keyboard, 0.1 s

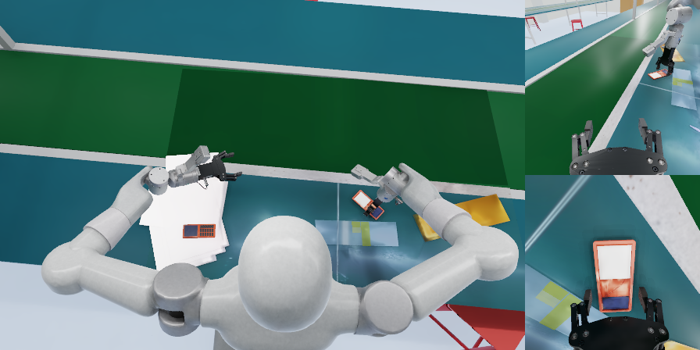R 448 1281 402, 0 100 0, 71 0 71, 69. L -77 1088 486, 88 29 37, 39 -1 -92, 69. Camera 1308, 2 92 38, 100 -2 0

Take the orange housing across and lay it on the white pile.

R> f3
